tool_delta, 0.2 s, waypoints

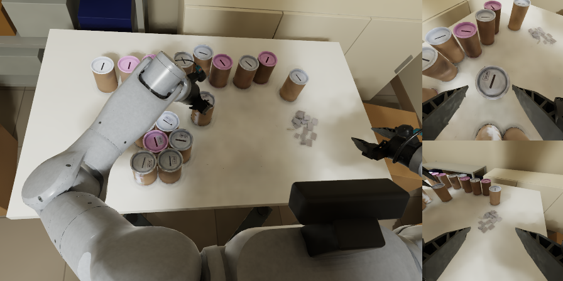R 547 672 407, -37 58 72, 89 1 45, 82. L 64 737 527, 42 82 39, 68 0 -73, 82. Camera 856, 12 88 46, 99 -14 0

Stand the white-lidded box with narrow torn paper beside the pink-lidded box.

R500500500500500500501 L489503538499500500501
